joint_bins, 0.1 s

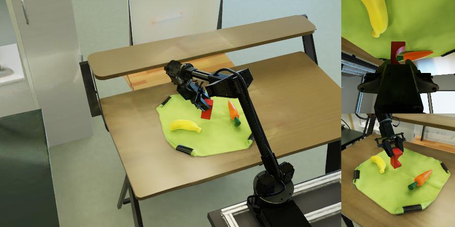R joints 15 42 -19 -26 96 -43, 369 23 83, -31 -55 -77, 88 -47 -2, 29. Camera -570 476 1002, 69 -25 -68, -34 -94 0

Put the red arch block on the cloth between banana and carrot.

128 132 128 126 127 130 0
